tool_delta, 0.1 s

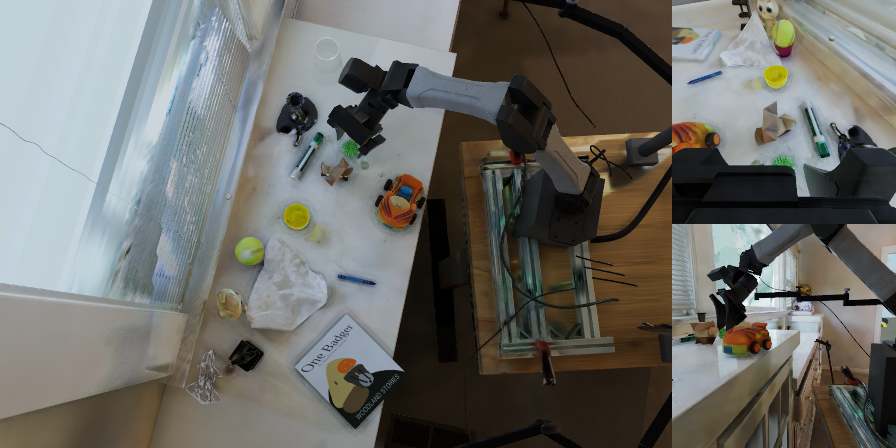R 27 1342 414, -50 69 -52, -74 -2 67, 60. Camera 1380, -1 99 17, 100 1 0

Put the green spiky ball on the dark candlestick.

R489500511500497502501
